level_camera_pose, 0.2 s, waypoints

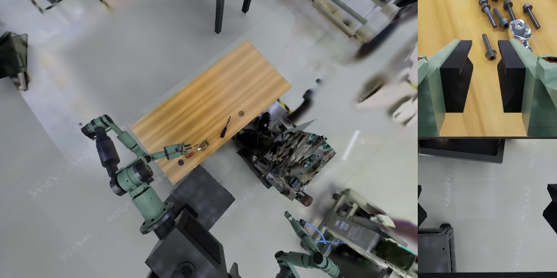R 563 1052 -393, 17 97 19, 72 1 -69, 75. L -153 1134 93, 73 62 28, 36 0 -93, 18. Camera 1191, 0 99 14, 100 0 0
R641763152517597519572501431075 L462784273573562528536500407018

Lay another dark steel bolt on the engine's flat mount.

L467785275571562534542501409019
